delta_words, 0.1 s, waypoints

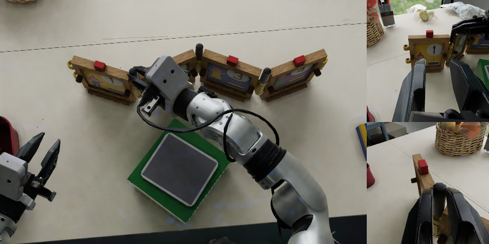R -83 792 317, -78 26 56, 58 1 81, 13. L -213 746 183, 39 20 90, 92 -1 -40, 25. Camera 946, 0 96 28, 100 0 0

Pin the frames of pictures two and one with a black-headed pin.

R left 2 down 12 near 2 ccw 1 close 13 L right 1 up 1 tipaway 0
